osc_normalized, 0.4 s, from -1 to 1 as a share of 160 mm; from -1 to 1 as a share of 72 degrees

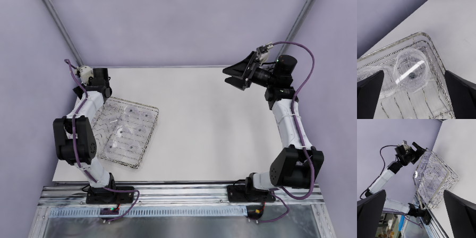R 363 -181 370, 55 83 -7, 31 -29 -91, 90. L 430 419 160, 49 68 -54, 76 -64 -11, 90. Camera -177 5 960, 51 0 -86, -1 -100 -1

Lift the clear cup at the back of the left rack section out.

[0.000, 0.000, 0.000, 0.000, 0.000, 0.000, -1.00, -0.007, 0.035, -0.205, -0.007, 0.061, 0.010, -1.00]
